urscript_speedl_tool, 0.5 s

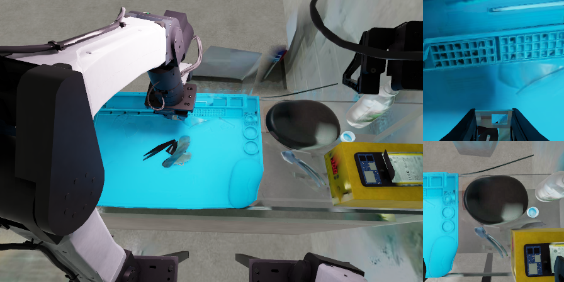R 235 247 205, 0 89 46, 100 2 -4, 98. L -85 491 292, 1 100 3, 99 0 -11, 28. Camera 550, 0 91 41, 100 0 0

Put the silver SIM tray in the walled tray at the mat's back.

speedl(in_tool([0.000, 0.000, 0.000, 0.00, 0.00, 0.00]), a=5) # right
rq_move(0) # right
speedl(in_tool([0.105, -0.045, 0.011, 0.00, 0.00, -0.11]), a=5) # left
rq_move(200) # left
